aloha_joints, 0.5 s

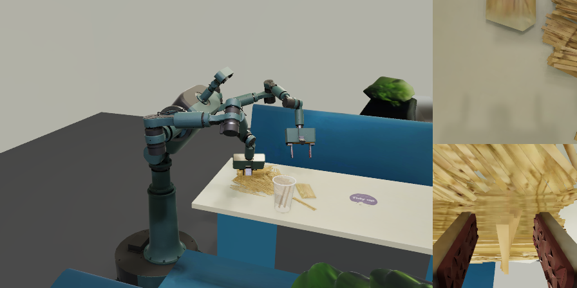R joints 45 95 138 90 132 -17 -48, 527 29 63, -17 54 -82, -96 -29 0, 30. L joints -55 61 19 -84 -116 52 23, 772 196 124, 16 -46 -87, -94 -34 0, 86. Base. Camera 931 -1699 865, -29 89 -34, 95 31 0
[-0.960, 1.069, 0.337, -1.465, -2.024, 0.910, 0.404, 1.00, 0.794, 1.651, 2.406, 1.575, 2.298, -0.297, -0.833, 0.35, 0.000, 0.000, 0.000]

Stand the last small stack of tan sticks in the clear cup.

[-0.960, 1.069, 0.337, -1.465, -2.024, 0.910, 0.404, 1.00, 0.790, 1.660, 2.400, 1.571, 2.298, -0.285, -0.833, 0.00, 0.000, 0.000, 0.000]
